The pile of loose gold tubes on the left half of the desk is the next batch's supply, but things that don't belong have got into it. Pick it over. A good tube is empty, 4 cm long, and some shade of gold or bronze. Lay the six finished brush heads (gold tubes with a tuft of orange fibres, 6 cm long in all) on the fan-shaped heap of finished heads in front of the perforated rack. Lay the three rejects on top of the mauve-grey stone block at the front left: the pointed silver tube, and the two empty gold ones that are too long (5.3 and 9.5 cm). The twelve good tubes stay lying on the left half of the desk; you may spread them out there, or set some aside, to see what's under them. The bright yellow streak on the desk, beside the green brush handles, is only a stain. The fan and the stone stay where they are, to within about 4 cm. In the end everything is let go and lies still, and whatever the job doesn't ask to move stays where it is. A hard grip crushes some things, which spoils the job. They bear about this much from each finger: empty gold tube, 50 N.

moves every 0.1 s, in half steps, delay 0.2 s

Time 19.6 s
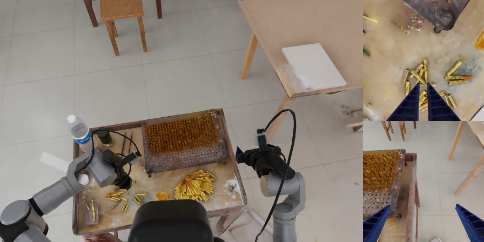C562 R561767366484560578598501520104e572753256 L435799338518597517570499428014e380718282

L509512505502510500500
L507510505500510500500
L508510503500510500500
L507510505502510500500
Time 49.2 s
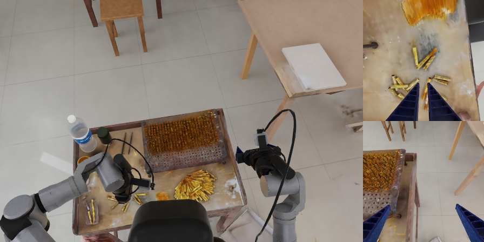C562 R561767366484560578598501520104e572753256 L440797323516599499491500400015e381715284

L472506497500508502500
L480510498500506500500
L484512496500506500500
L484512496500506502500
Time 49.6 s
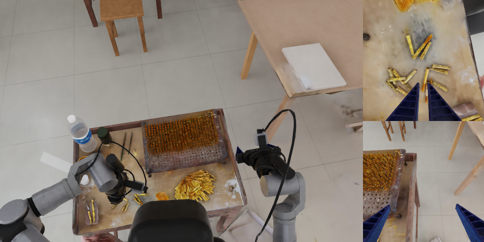C562 R561767366484560578598501520104e572753256 L433799323515599498483500402015e378715281

L488512497
L488512497500504502500
L488512497500506500500
L488512497
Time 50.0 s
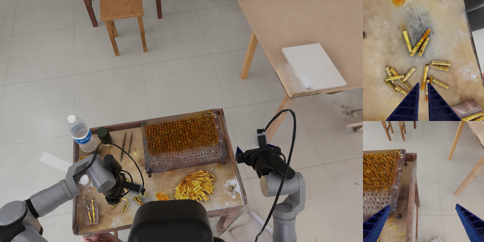C562 R561767366484560578598501520104e572753256 L430800322514599497479500402015e377715280

L489510495500502502500
L494506495e498490504
L496504498e500490504
hold
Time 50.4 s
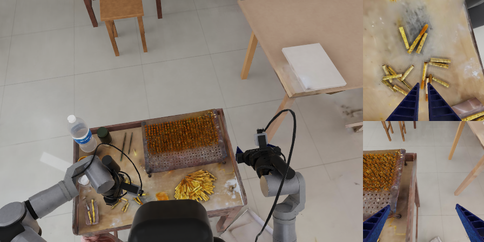C562 R561767366484560578598501520104e572753256 L429802322513599497477501403015e377715279

hold
hold
L500516498
L502532498
L505540494
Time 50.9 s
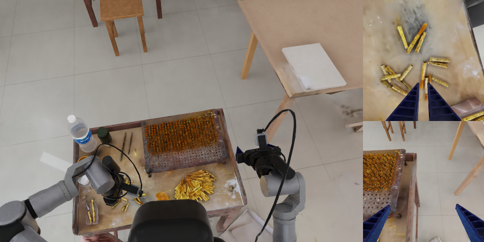C562 R561767366484560578598501520104e572753256 L429802322513599498477501403015e377714280

L505540494
L502532496
L502528496
L502522496
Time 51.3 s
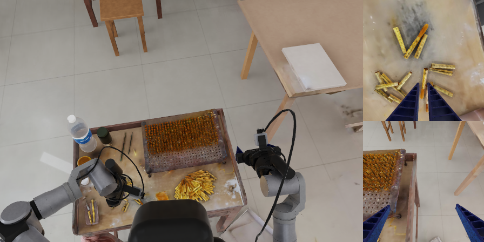C562 R561767366484560578598501520104e572753256 L430810322513599498477501403015e379718280

L500516496e503496506
L500510498498500500491e501490508
L498502500500500500491
hold
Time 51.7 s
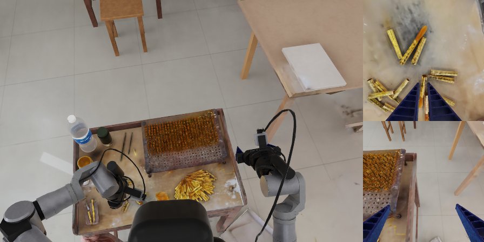C562 R561767366484560578598501520104e572753256 L430813321513599497477500403009e380719281

hold
L500490500
L500478500
L500462500500500500506e491470507
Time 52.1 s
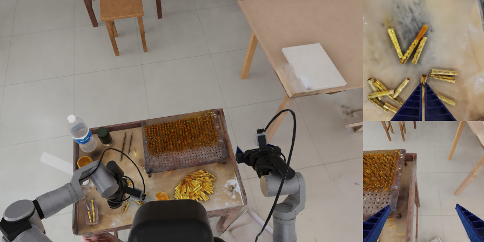C562 R561767366484560578598501520104e572753256 L430813321513599497477500403006e379717281

L502450502e489464507
L500450502
L502452500
L502470502
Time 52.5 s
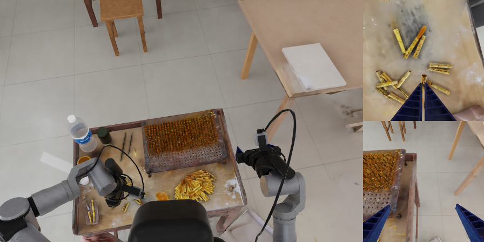C562 R561767366484560578598501520104e572753256 L430804321513599497477500403006e378712282

L502490504
hold
hold
hold
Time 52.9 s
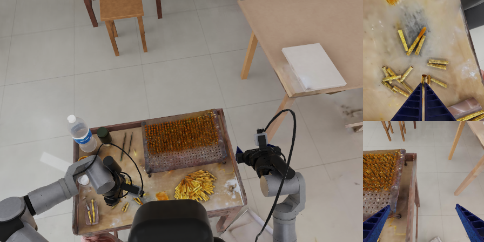C562 R561767366484560578598501520104e572753256 L430801321513599497477500403006e378710283

hold
L520492504500492500500
L539488508498486498500
L559488515500482496500
L563492515498476496500
L567496516498478496500
L564498517500478496500
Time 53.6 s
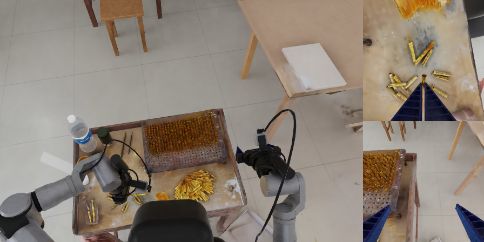C562 R561767366484560578598501520104e572753256 L439799323515599498489499401006e381712286

L564498517500476496500
L564498517498476496500
L564498517498478496500
L564498517500476498500e546528517
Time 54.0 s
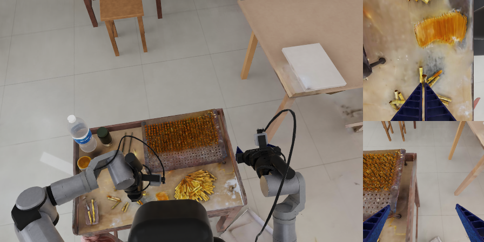C562 R561767366484560578598501520104e572753256 L452798326519598500507498400006e389716291

L565500515500476498500e549530516
L567502514498476496500
L563502515498476496500
L564500517498478496500
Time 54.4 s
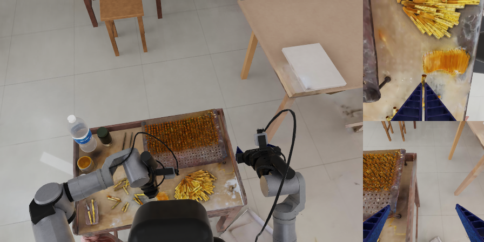C562 R561767366484560578598501520104e572753256 L466798329521598502525497403006e399721296

L565502515498478496500
L564502517500476496500
L564504517500476496500
L565504515498476496500
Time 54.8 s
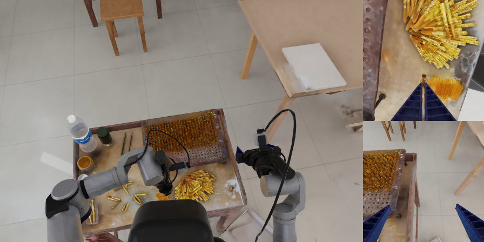C562 R561767366484560578598501520104e572753256 L480799332523597505541495409006e410724299

L565508515498476496500
L564510517500476496500e564516499
L558512517498478498500e561514497
L553516512496478498500
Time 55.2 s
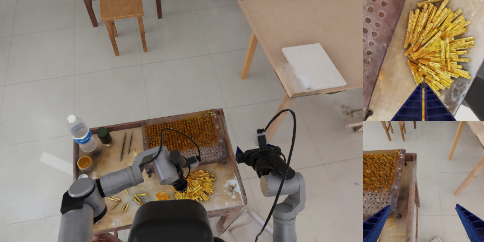C562 R561767366484560578598501520104e572753256 L495800336524596510558493419006e423727300

L539520512500482498500
L531522510500488498500
L516524504500494500500
L506520503
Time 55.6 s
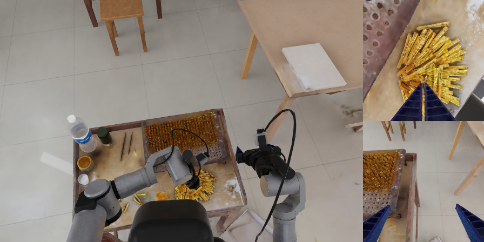C562 R561767366484560578598501520104e572753256 L505804338525596511568491427006e432728300

L500512502500498500514e499492506
L500506498500500500506e497488508
L498500502
L498498500
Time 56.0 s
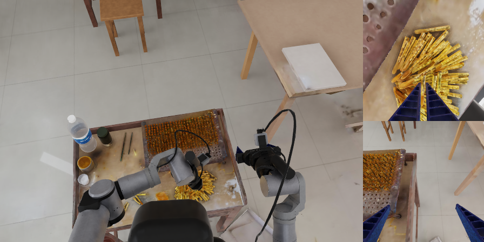C562 R561767366484560578598501520104e572753256 L506806338525596511569490428012e434728300

L494482497
L492468497
L492460497500500498511
L493458495500500498511
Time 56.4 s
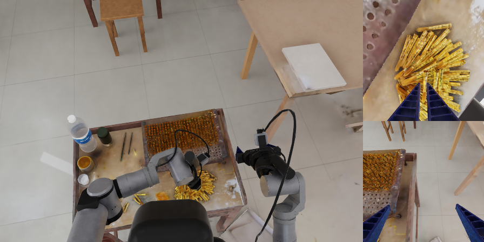C562 R561767366484560578598501520104e572753256 L504804338524596511569491428012e433727301

L496474498500500500507e487480511
L502490500e497486508
hold
hold
